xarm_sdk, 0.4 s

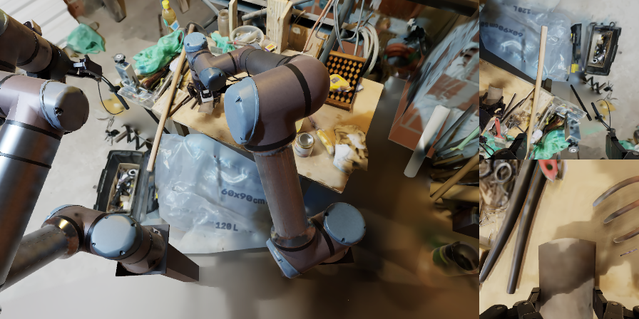R 571 85 56, 0 0 -100, -32 -95 0, 60. L 372 371 426, 47 1 -88, 0 100 1, 87. Camera -177 -30 962, 47 -1 -89, -5 -100 -2
right.set_servo_cartesian([571.2, 85.3, 55.5, -180.0, 0.2, -18.9])
right.set_gripper_position(586)
left.set_servo_cartesian([371.8, 371.4, 426.0, 179.6, 27.8, -179.9])
left.set_gripper_position(849)

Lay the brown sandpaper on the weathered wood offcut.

right.set_servo_cartesian([572.6, 85.5, 68.1, -179.7, 0.0, -19.0])
right.set_gripper_position(196)
left.set_gripper_position(850)
